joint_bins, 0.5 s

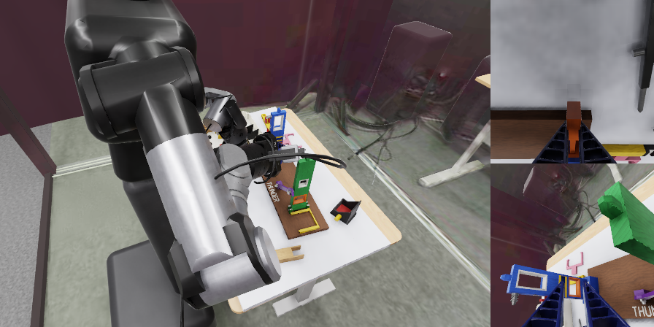R joints -12 -58 66 -135 43 49 48, 324 -80 232, 84 38 -39, -7 -64 -77, 21. L joints -7 18 -41 -105 -4 73 -133, 299 92 35, 34 -3 -94, 9 100 0, 12. Camera -19 -605 821, 26 64 -72, 92 -38 0

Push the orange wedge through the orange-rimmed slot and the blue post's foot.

128 128 128 128 128 128 128 51 118 130 126 134 134 128 124 18
